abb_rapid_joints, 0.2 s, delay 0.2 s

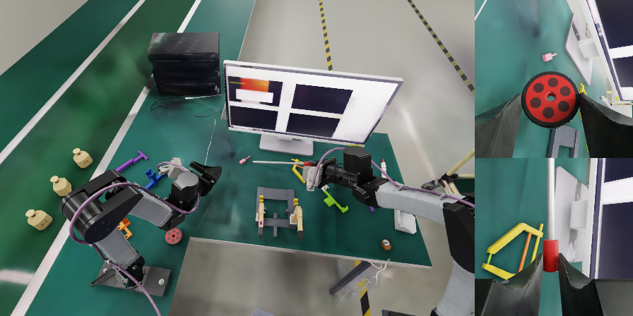R joints 35 114 69 17 -22 -72, 437 -76 118, 46 77 -44, 61 8 78, 16. L joints -31 93 20 55 -25 -71, 357 254 95, 96 -8 -28, 21 -47 86, 59. Camera -141 80 869, 60 11 -79, 18 -98 0
T_ROB_R: MoveAbsJ [34.9,114.2,69.5,16.7,-21.7,-71.9], vmax, fine, tool0;
T_ROB_R: g_MoveTo 15.7;
T_ROB_L: MoveAbsJ [-30.5,93.0,20.4,54.6,-24.6,-71.1], vmax, fine, tool0;
T_ROB_L: g_MoveTo 59.3;

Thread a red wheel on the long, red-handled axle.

T_ROB_R: MoveAbsJ [40.3,122.0,75.0,25.5,-16.5,-70.0], vmax, fine, tool0;
T_ROB_R: g_MoveTo 0.0;
T_ROB_L: MoveAbsJ [-29.4,91.4,20.8,53.3,-24.3,-83.0], vmax, fine, tool0;
T_ROB_L: g_MoveTo 17.8;
